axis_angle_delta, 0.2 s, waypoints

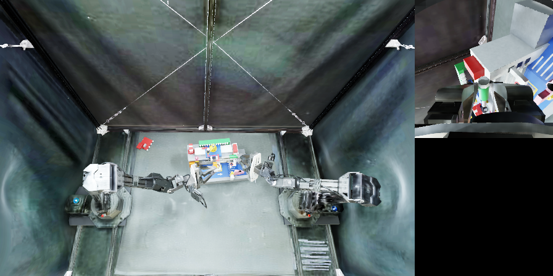R 202 -155 170, 69 58 -43, -51 -3 -86, 15. L 135 -36 176, 34 -94 -9, 32 3 95, 13. Camera -204 28 1219, 43 -3 -90, -1 -100 3

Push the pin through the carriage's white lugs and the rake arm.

right gripper: 0.0
left position: 0.8 0.1 0.0; rotation: 0.64 -0.02 0.77 0.6; gripper: 0.0
